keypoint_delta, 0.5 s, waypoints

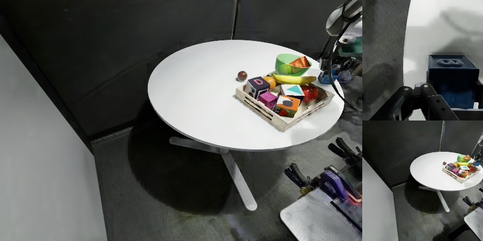R 687 529 774, -1 100 0, -98 -1 21, 48. Camera 571, -5 71 70, 100 8 0

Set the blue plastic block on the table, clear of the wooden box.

R500504498539500492461500508
